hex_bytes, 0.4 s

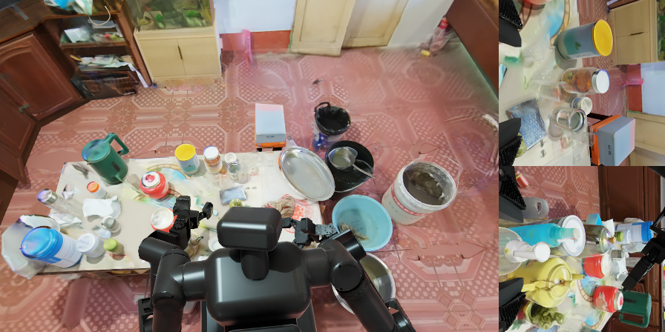R 69 1154 326, -90 43 8, 9 0 100, 67. L -241 1113 470, 8 58 81, 100 -1 -9, 82. Camera 1335, -2 87 50, 100 2 0

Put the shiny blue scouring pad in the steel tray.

8078C55347F48017F607F800800800800800800000
